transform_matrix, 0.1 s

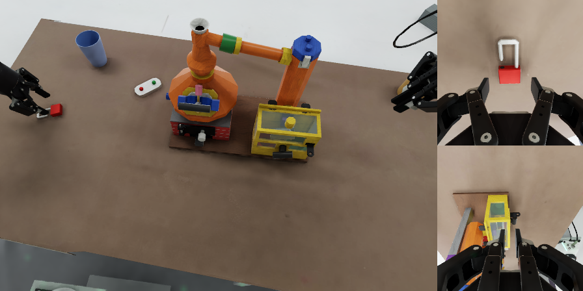R 537 -298 303, -8 41 -91, -100 -8 6, 17. L 544 619 47, 14 -33 -93, 92 38 0, 64. Camera 140 4 763, 45 8 -89, 19 -98 1
right matrix: 0.047 -0.995 -0.083 0.537 -0.911 -0.077 0.405 -0.298 -0.410 0.057 -0.910 0.303; gripper: 0.017
left matrix: -0.354 0.925 0.139 0.544 0.865 0.380 -0.329 0.619 -0.357 0.004 -0.934 0.047; gripper: 0.064

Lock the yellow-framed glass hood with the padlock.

right matrix: 0.047 -0.995 -0.083 0.537 -0.911 -0.077 0.406 -0.298 -0.410 0.057 -0.910 0.303
left matrix: -0.359 0.923 0.140 0.544 0.862 0.386 -0.328 0.617 -0.357 0.003 -0.934 0.043
